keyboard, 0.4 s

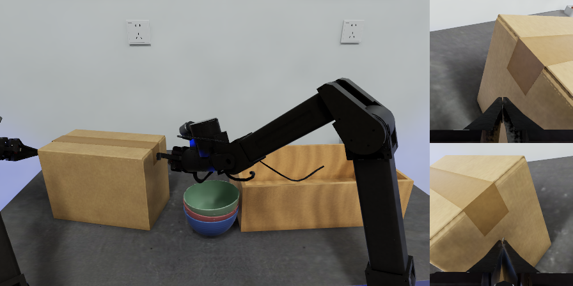R -116 340 706, -67 35 66, 74 41 53, 0. L -507 343 771, 65 40 65, 76 -25 -60, 0. Camera 521, 0 38 93, 100 0 0

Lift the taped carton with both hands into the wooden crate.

R> a23 f8 w24 i4 l1 L> d28 f3 w22 i3 e5 l3
